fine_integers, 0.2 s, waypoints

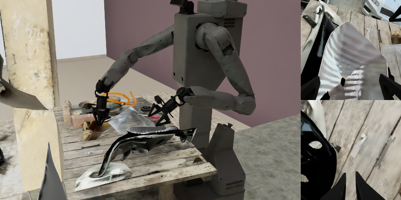R 680 133 160, 24 40 -88, 40 -87 -29, 14. L 422 307 216, 79 -7 -61, 7 -98 21, 89. Camera 982 1752 894, -33 -88 -34, -94 35 0
68012,13303,16028,-26950,-5026,-4473,1425,42189,30729,21577,26752,2368,13006,8929

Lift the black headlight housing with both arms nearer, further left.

62892,14660,18820,-23935,-7974,-5030,1416,40377,33802,21498,27575,1371,11612,8929
